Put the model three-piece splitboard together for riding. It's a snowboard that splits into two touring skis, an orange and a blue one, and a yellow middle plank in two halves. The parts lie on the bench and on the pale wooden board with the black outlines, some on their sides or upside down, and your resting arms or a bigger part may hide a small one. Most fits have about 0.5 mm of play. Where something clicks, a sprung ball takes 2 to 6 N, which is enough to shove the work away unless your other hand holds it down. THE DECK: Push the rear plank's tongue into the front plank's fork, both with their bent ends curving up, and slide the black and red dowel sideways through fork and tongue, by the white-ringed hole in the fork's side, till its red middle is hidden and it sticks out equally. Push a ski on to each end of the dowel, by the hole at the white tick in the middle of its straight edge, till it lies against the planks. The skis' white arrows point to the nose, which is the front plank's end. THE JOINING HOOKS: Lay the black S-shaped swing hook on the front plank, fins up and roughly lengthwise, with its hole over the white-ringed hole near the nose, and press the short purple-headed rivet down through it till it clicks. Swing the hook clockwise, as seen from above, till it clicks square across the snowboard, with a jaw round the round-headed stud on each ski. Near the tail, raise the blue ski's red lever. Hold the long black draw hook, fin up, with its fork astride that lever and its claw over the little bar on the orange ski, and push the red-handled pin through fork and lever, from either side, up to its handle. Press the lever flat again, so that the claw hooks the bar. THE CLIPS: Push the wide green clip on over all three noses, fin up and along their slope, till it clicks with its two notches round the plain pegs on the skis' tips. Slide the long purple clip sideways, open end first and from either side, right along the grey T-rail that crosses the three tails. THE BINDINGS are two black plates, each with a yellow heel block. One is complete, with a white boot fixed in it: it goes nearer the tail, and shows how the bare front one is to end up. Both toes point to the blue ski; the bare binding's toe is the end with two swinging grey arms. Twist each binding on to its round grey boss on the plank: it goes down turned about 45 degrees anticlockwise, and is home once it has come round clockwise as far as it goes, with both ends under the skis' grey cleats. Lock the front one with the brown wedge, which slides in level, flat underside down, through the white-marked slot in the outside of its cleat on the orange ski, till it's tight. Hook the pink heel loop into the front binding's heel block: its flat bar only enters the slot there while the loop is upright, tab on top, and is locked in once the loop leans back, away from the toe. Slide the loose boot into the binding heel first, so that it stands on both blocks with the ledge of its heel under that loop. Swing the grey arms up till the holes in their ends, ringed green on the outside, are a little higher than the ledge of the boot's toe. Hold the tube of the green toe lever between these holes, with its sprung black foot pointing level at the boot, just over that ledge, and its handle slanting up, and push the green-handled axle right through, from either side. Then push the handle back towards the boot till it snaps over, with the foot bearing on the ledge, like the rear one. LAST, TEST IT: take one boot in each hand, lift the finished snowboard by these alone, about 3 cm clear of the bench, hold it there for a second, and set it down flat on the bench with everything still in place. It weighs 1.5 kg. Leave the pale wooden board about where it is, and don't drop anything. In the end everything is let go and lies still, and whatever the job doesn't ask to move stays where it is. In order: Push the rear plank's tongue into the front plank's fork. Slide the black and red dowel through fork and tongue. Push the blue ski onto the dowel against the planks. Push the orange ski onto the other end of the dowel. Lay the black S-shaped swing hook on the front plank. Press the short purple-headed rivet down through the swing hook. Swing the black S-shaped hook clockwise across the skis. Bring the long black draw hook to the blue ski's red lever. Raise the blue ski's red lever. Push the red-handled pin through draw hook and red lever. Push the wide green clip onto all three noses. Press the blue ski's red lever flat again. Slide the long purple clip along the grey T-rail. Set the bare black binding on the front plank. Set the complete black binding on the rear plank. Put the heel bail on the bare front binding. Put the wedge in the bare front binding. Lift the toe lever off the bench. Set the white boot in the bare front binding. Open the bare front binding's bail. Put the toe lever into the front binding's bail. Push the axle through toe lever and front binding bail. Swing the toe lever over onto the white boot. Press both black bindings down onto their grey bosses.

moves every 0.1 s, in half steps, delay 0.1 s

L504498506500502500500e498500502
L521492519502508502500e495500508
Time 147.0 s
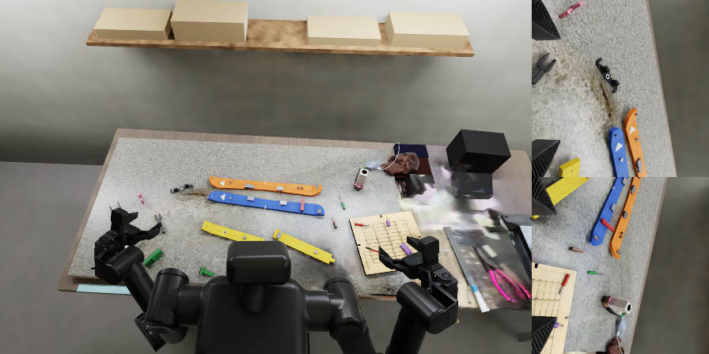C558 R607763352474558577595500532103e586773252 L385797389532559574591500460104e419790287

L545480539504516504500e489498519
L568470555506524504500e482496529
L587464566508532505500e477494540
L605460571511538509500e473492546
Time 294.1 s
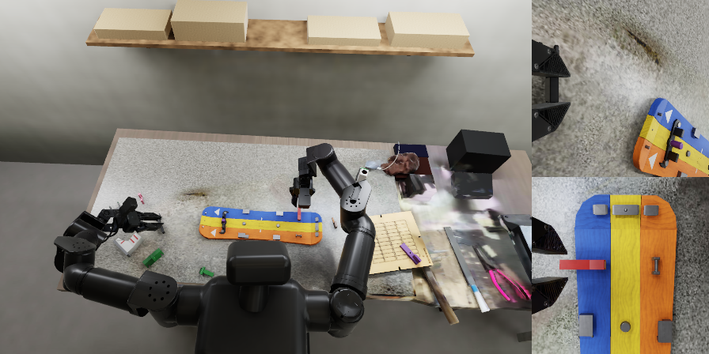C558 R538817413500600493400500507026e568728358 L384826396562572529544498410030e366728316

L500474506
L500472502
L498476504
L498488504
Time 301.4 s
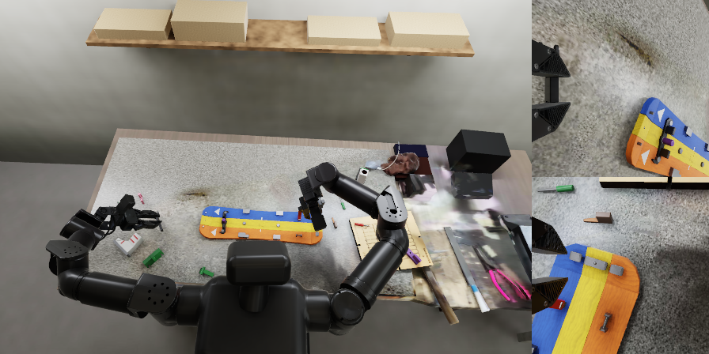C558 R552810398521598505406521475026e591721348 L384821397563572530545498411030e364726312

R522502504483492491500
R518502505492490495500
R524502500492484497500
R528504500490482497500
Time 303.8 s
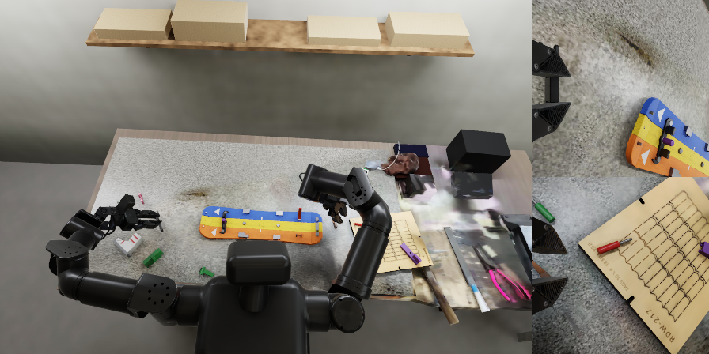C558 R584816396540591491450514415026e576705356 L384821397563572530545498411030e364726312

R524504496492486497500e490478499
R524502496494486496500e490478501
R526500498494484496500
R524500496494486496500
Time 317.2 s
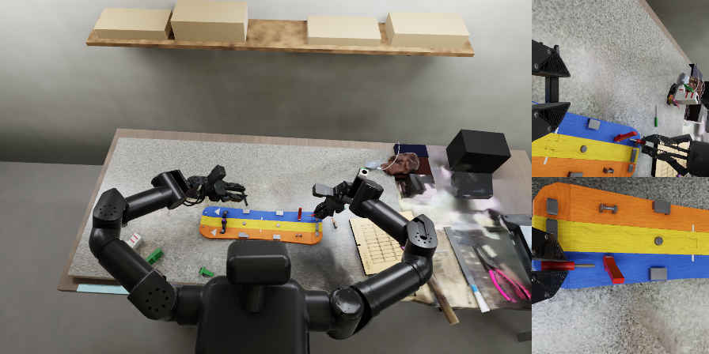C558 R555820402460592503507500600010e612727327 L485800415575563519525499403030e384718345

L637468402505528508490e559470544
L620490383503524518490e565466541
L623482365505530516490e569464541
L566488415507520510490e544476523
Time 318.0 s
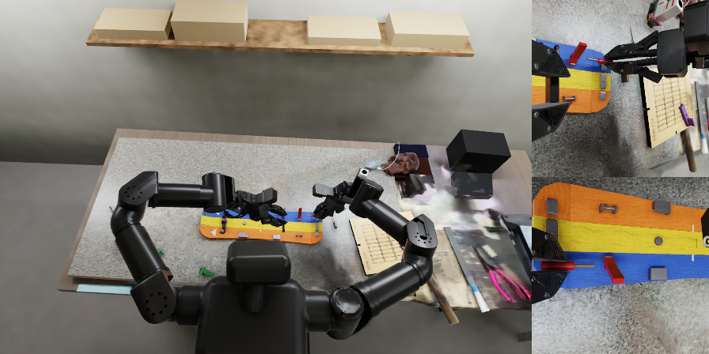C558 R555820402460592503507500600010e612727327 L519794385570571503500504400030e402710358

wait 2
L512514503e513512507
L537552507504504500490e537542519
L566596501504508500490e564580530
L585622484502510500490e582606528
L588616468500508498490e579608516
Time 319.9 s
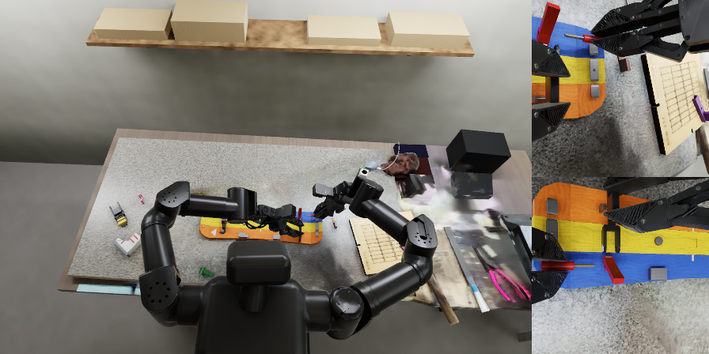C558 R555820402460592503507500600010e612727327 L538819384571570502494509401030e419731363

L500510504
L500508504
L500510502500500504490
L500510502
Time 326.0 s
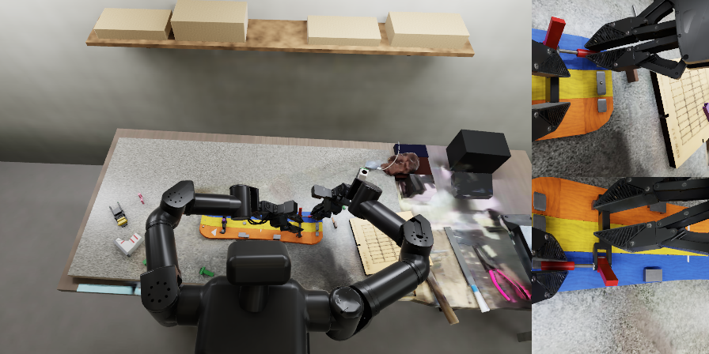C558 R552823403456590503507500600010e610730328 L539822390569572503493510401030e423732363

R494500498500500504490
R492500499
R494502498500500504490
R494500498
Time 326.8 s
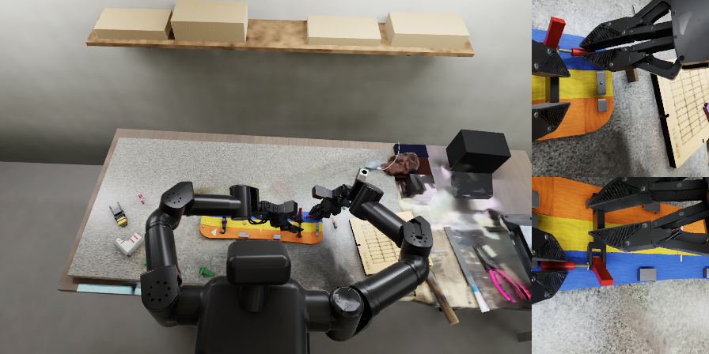C558 R550824403452587504507500600010e610731328 L539822390569572503493510401030e423734363

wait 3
R494500500
R490500501
R492500501 L500500502502498500490
R492500501
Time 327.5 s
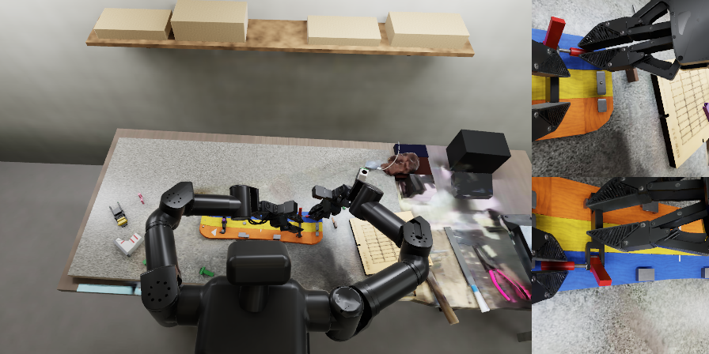C558 R550824403451587504507500600010e610731328 L539822390569572503494510401030e423734363

R492500501
R490500499
R492500499 L500500500500500500514
R492500501 L500500500500500500512
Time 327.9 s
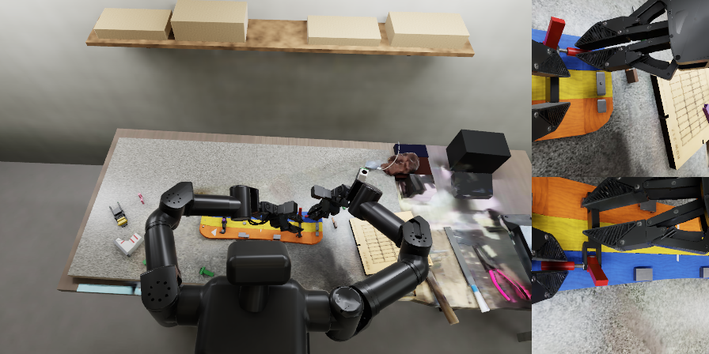C558 R549824403451587504507500600010e610731328 L539822390569572504494511401030e422734363

R490500501 L500500500500500500510
R492500501
R494500500
R494500500
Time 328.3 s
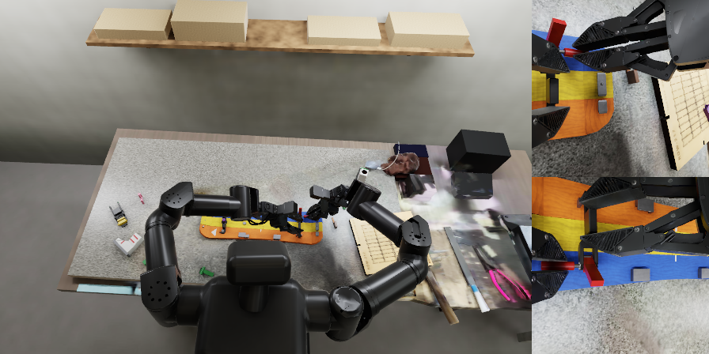C558 R548824403451587503507500600010e610731329 L539822390569572504494511401040e422734363

R494500500
R494500500
R494500500
R494500500
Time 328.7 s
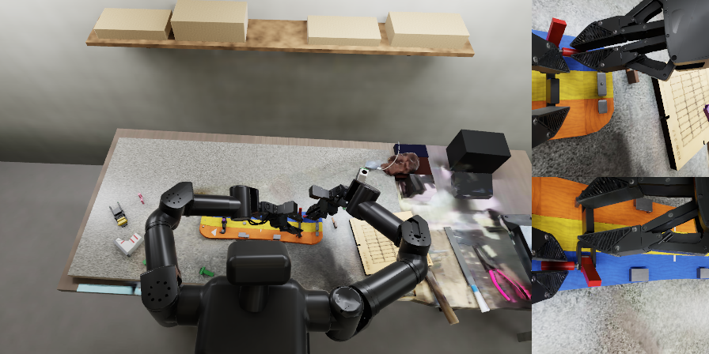C558 R547824403451587504507500600010e609731329 L539822390569572504494511401040e422734363

R494500500
R494500500
R494500500
hold
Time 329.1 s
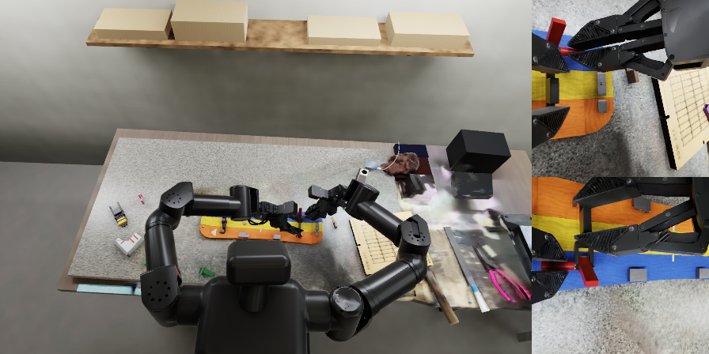C558 R546824403451587504507500600010e609731329 L539822390569572504494511401040e422734363

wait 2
R498500502500498500514
R498500500500498500514
R500500500500500500512
R504500502500502500505
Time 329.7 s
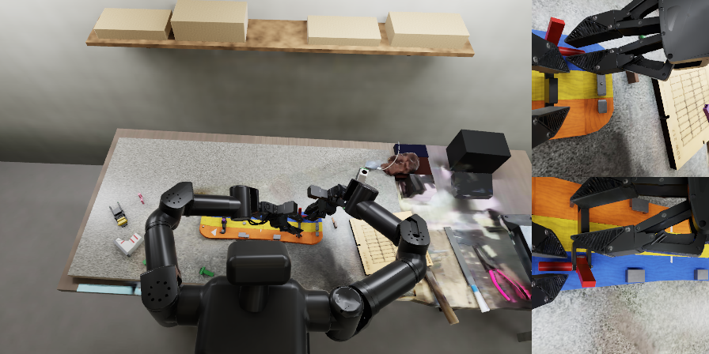C558 R545824403451587503506500600020e609731329 L539822390569572504494511401040e422734363

R506500502
R506502504
R506502504
R506502502
R508490501 L494490500
R510480501 L490478499
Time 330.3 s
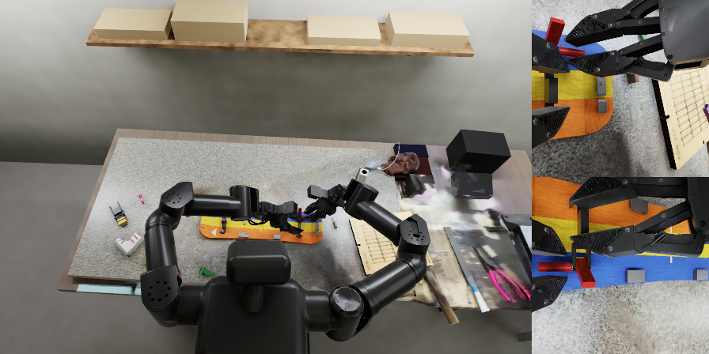C558 R545824403450587503506500600023e609731329 L539822390569572504494511401040e422733363

R512472505 L488472501
R512470505 L488468503
R510478505 L490476503
R508488505 L494488502
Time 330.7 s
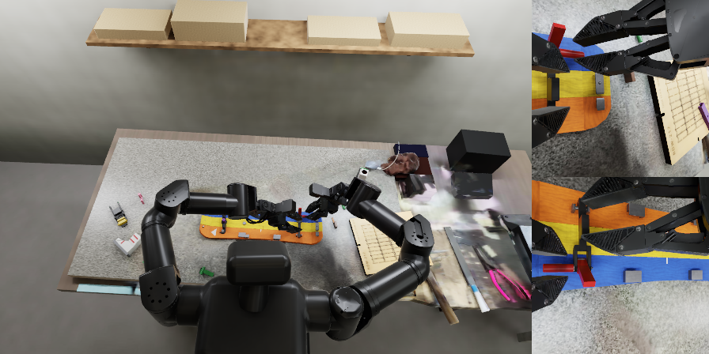C558 R546819402450587503506500600023e610729328 L537817389569572503494510401040e420731363

R506496504
R506498502
R504498502
R504498504
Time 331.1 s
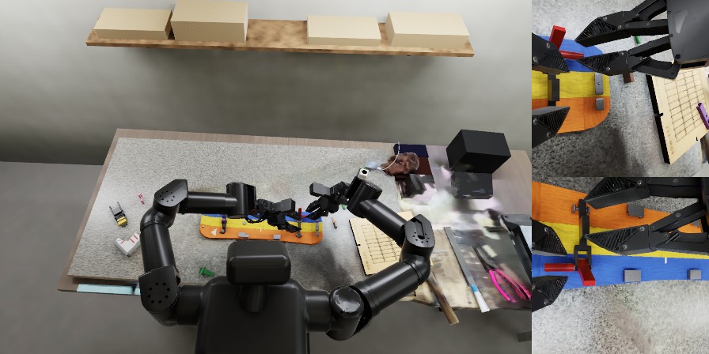C558 R546818402450587503506500600023e611729328 L536816389569572503494511401040e419730363

R504498504
R506498504
R506498504
R504498504
R504498504
R504498504
R504498504
R506498504
R504498504
R504500504
hold
L496498502e496500498
L483496509504502500500e486498497
L463494519506506500500e469494492
L440490526508506501500e453490487
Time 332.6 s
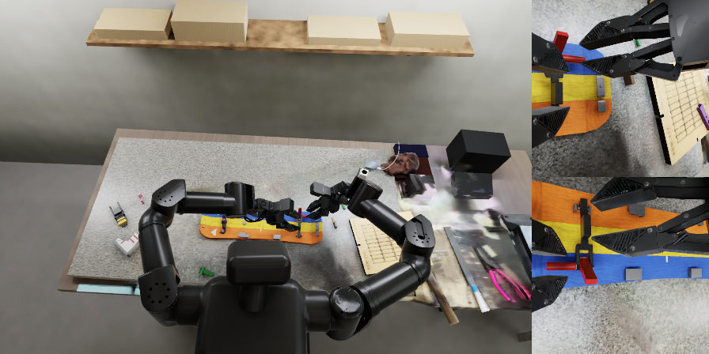C558 R547818403451587503507500600023e611729328 L534815391570572504493513401040e416729362

L418488532512508501500e436486480
L402484531516510503500e424482471
L382486530517512507500e415480462
L367482521517514507500e408480452
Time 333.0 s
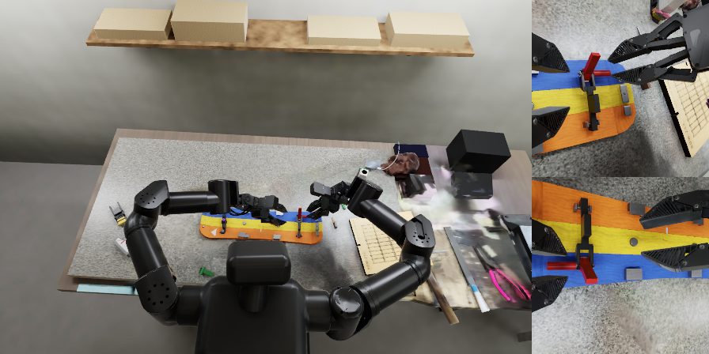C558 R547818403451587503507500600023e611729328 L518812396569572506485522404040e404727358

L353484515519514511500e401478439
L342488501519516515500e401480427
L337488490517516517500e404482415
L328494478518516521500e409484402
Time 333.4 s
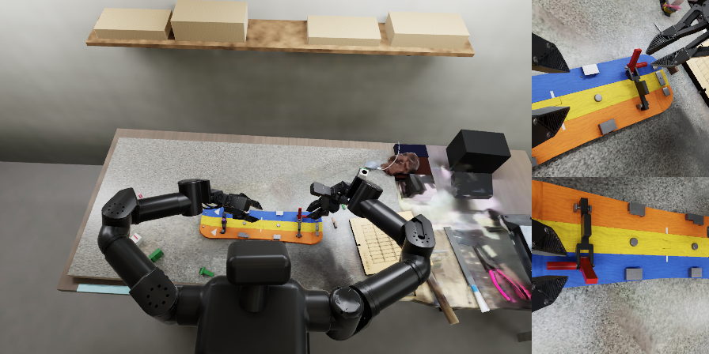C558 R547818403451587503507500600023e611729328 L489809398563577507470534411040e385723345

L325498464518516525500e416486392
L322502453514516529500e423490383
L325506442512514531500e435496376
L329510436512510533500e447500371
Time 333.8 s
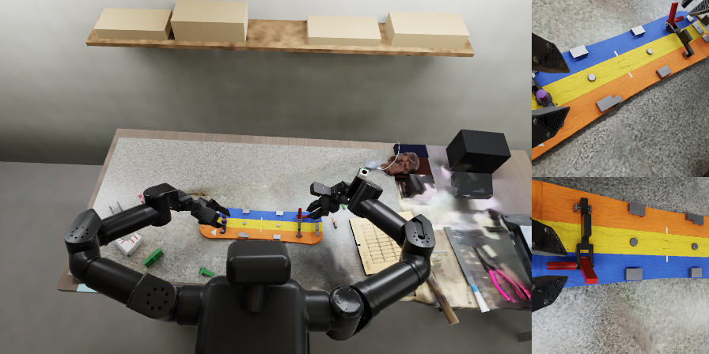C558 R547818403451587503507500600023e611729328 L453809390548587510450536421040e369721324

L336512427511508535500e461506368
L346510427509506537500e473510372
L354514422505504538500e485514377
L368512421503502536500e496520384
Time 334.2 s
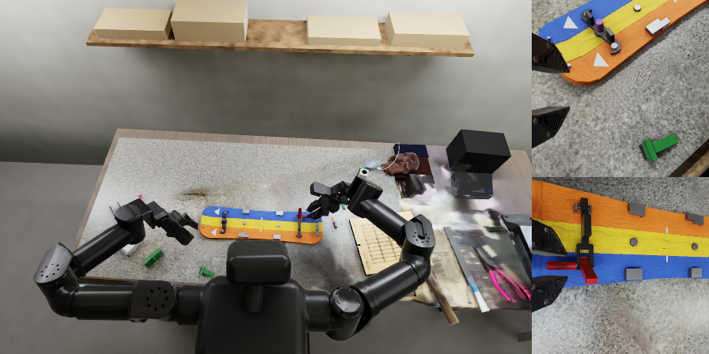C558 R547818403451587503507500600023e611729328 L420811375523596514436526428040e362722299

L385504432502500534500e504522393
L397504435502498532500e511520405
L413504438502498528500e516520415
L428502443500496524500e517518427
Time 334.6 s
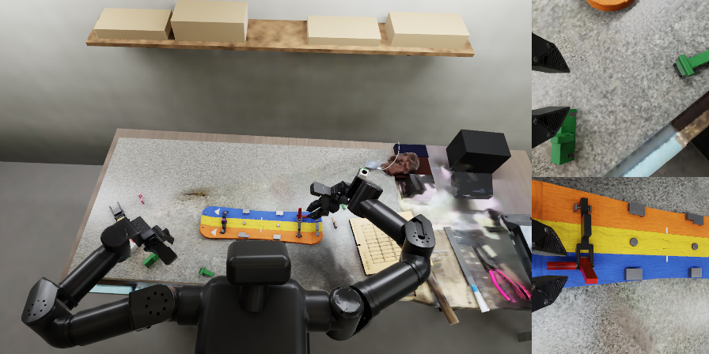C558 R547818403451587503507500600023e611729328 L396813362498599516430510429040e362725279

L445502454499496518500e516516445
L461502465499498512500e513514461
L478502477499498508500e508508477
L491500491e504504494
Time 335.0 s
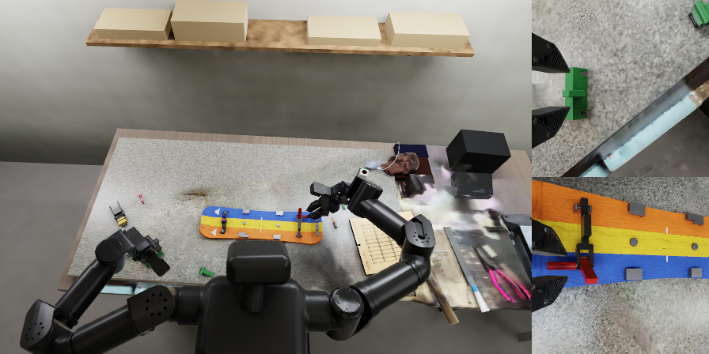C558 R547818403451587503507500600023e611729328 L386813354486598516431501428040e365728268

L500502496
hold
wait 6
L498512502500500500493
L496522504500500502493
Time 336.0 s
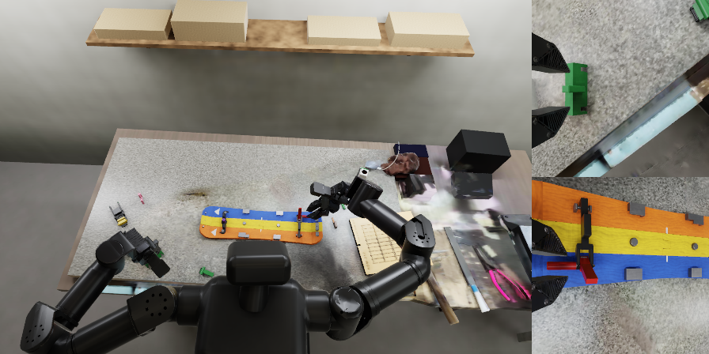C558 R547818403451587503507500600023e611729328 L385813353484598515431500428039e365729267

L498518502500500500494
L500520502500502500491
L496526502502500502492
L498520500500500500494
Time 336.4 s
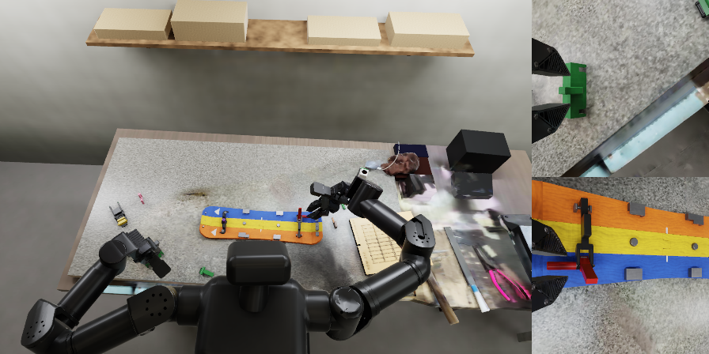C558 R547818403451587503507500600023e611729328 L384817354483597517431501428031e365729269

L500520498
L496522502
L496522500
L496520500
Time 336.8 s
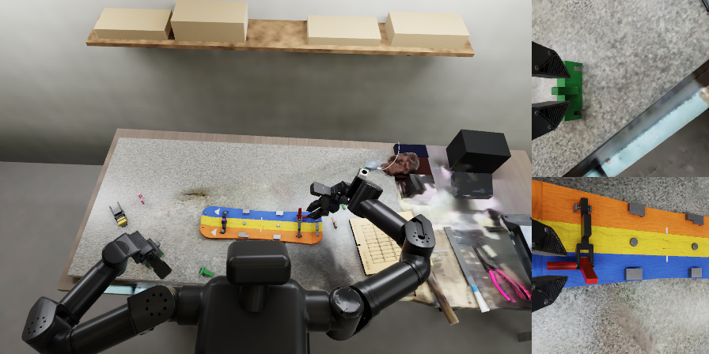C558 R547818403451587503507500600023e611729328 L384821355484597517431501428027e365729270

L498520502
L498518502
L498514500
L498510500
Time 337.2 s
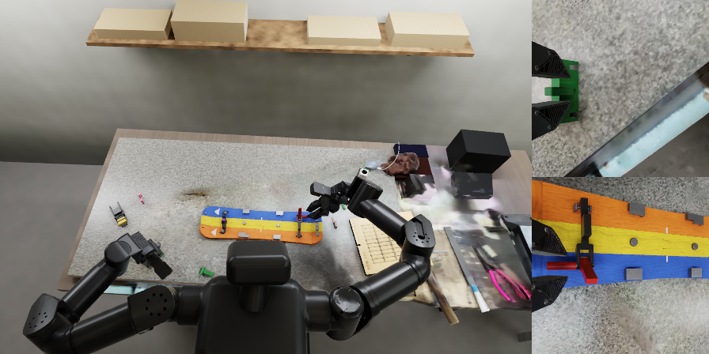C558 R547818403451587503507500600023e611729328 L384824355484597517431501428027e364729272

L498510500
L498506500500500500473
L498504498500500500473
L500502498500500500481
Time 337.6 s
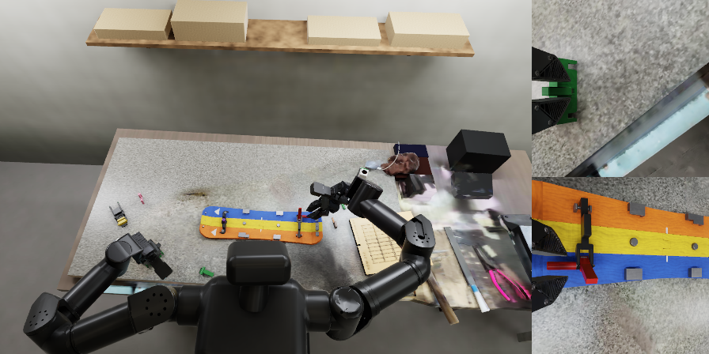C558 R547818403451587503507500600023e611729328 L383826356484597517431501428010e364729273

L500502498500500500490
L500502498500500500490
L500502498500500500490
L500490498
L500478498
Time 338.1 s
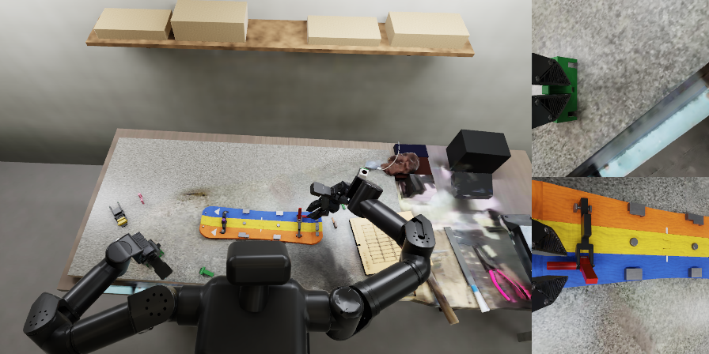C558 R547818403451587503507500600023e611729328 L383825355483597517430500428010e364729272

L498470500
L498468502
L498480502
L498492504
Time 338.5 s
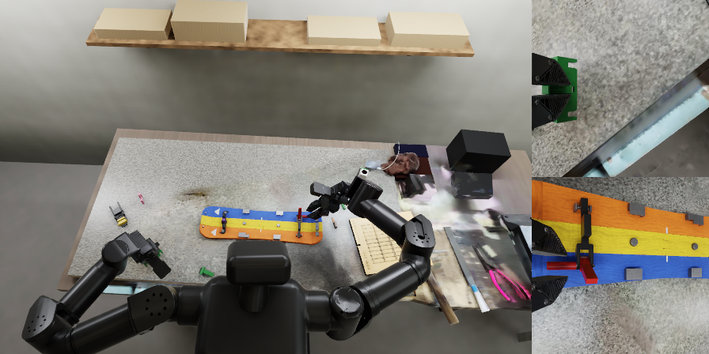C558 R547818403451587503507500600023e611729328 L383820355483597516431500428010e364728271

hold
hold
R498488500502492498500
R496476500506486494500
R496478502506490496500
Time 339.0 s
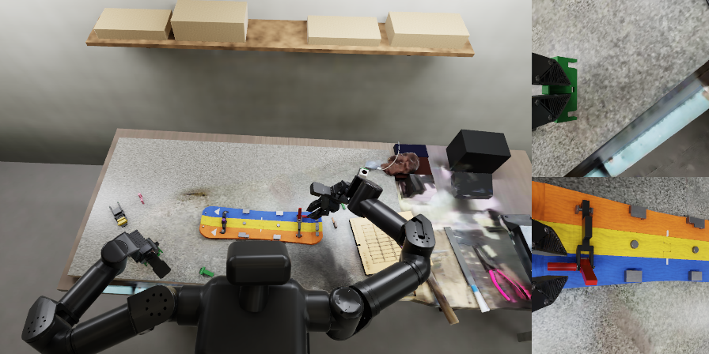C558 R547817403452588502503499600023e611728328 L383820355483597517431500428010e364728271

R494478498506486494500
R498476498509478489500
R494480500508484493500
R492488501507480491500
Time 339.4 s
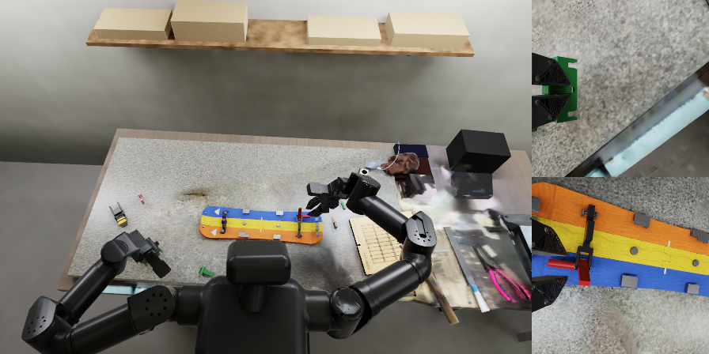C558 R547812403456590502492494599023e610726329 L383820355483597517431501428010e364728271

R492492499509472487500
R488488501513468487500
R490490501513466485500
R490492499513466485500
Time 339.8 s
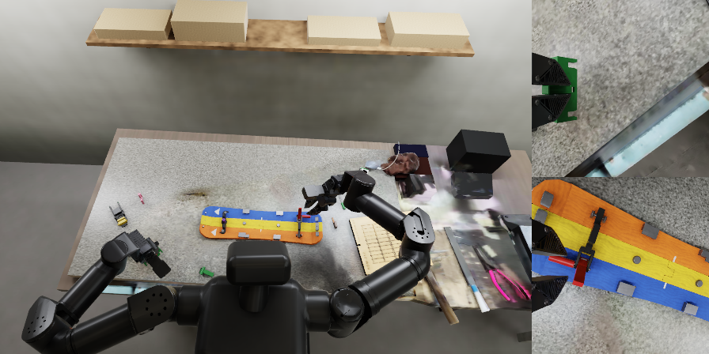C558 R546810403465594501471488595023e609725331 L383820355483597517431501428010e364728271

R488490501513468487500
R490490499511468487500
R490490499513466485500
R490494501513466485500
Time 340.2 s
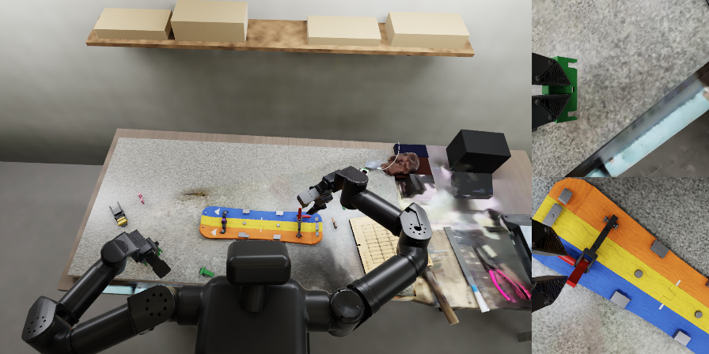C558 R544809404476597504445483582023e607723334 L383820355483597517431501428010e364728271

R490496499511468485500
R490500501513468485500
R490502499513466485500
R490504499511466487500
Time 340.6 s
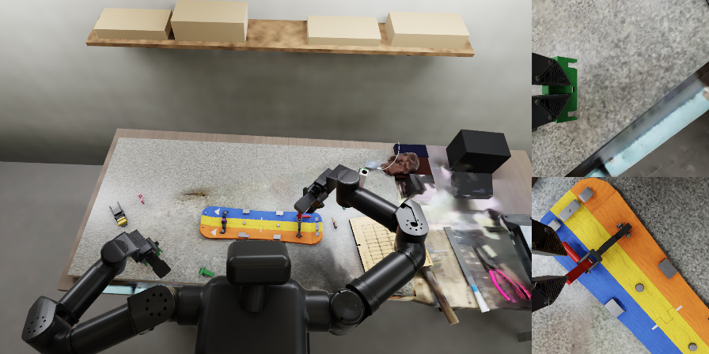C558 R542808404485599508426484565023e605721337 L383820355483597517431501428010e364728271

R490502499513468487500
R492502501513470485500
R488502499511470487500
R492502499507480491500
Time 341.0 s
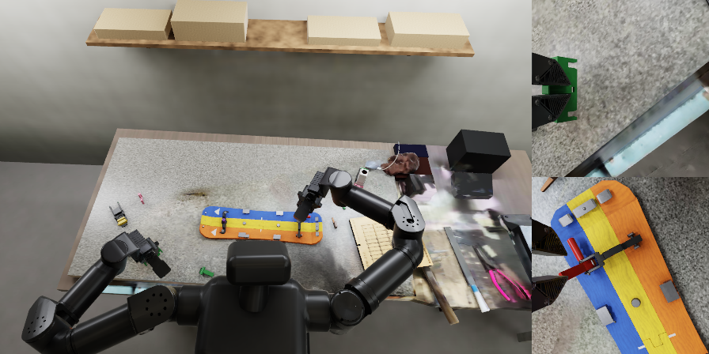C558 R541809404492599514413487548023e603720338 L383820355483597517431501428010e364728271

R494502498506482494500
R494502498507480491500
R492502501507482491500
R492502499504486496500
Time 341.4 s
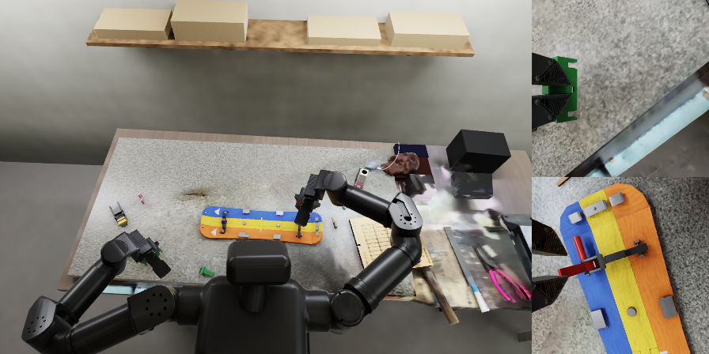C558 R540809405497598519406491533023e602719340 L383820355483597517431501428010e364728271

R494502498504488496500
R498504500506486494500
R494504498506484494500
R494504498506486494500
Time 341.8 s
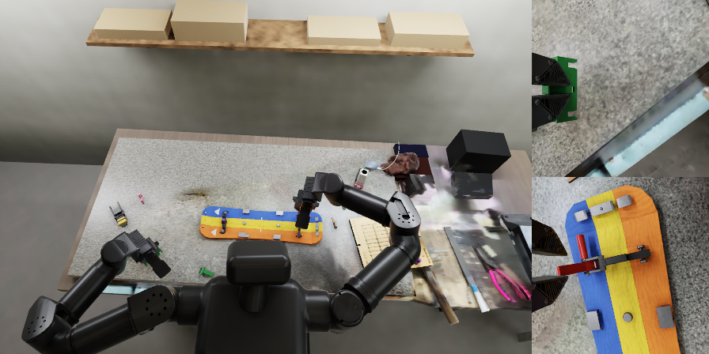C558 R539810405499598522403493525023e601718341 L383820355483597517431501428010e364728271

R494502498504488496500
R494504496504488496500
R496502500506486496500
R494504498504486496500
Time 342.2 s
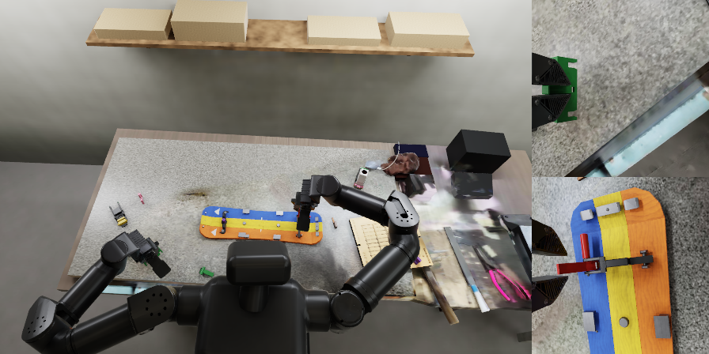C558 R539810405500597525401496516023e600718341 L383820355483597517431501428010e364728271

R496504498504486494500
R496504498506486494500
R496502498504492498500
R496500496
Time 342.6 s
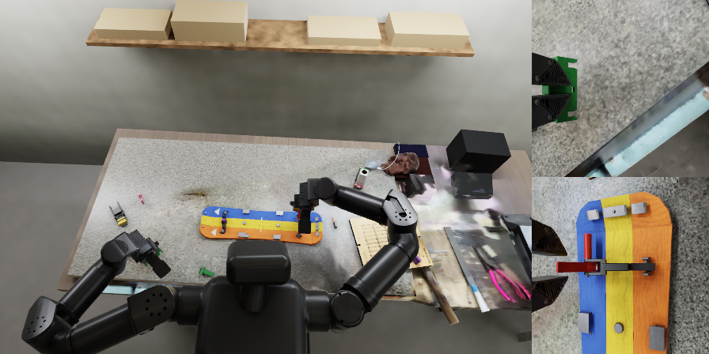C558 R538811405502596529400500507023e600718342 L383820355483597517431501428010e364728271

hold
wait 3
R502510502
R502518506
R502524506498502498505
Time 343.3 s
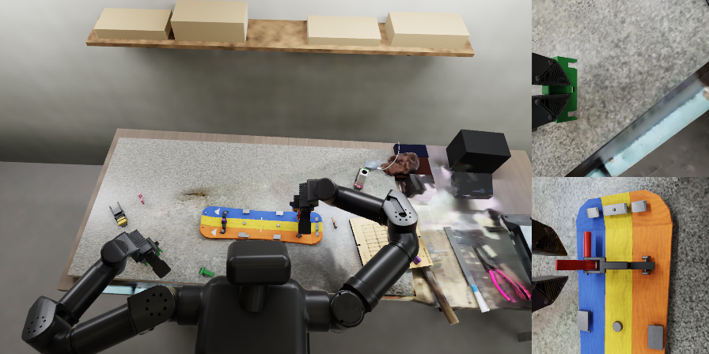C558 R538812406501596529400499506023e599718342 L383820355483597517431501428010e364728271

R500526504498502498505
R500526506
R502526506
R500520504
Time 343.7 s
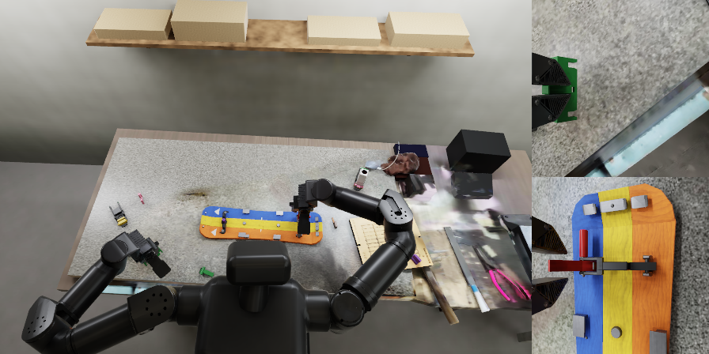C558 R538816407502596528400500506027e598720344 L383820355483597517431501428010e364728271

R500514502
R500506502500500500472
R500504500500500500472
R500502500500500500481
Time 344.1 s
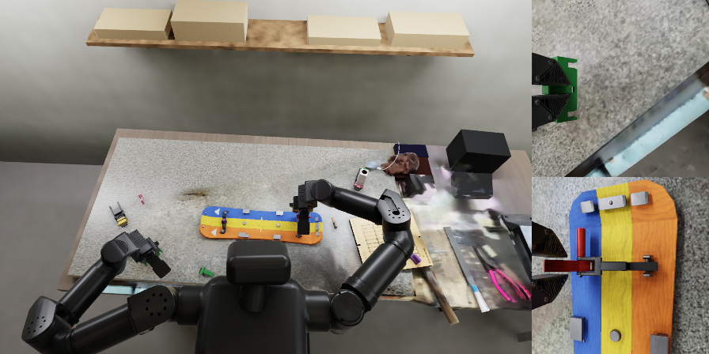C558 R538818407502596528400500506017e597720344 L383820355483597517431501428010e364728271

R500502500500500500486
R500502500500500500486
R500502500500500500486
R500506502486500501490
R500508506474500502490
R501510508470500502490
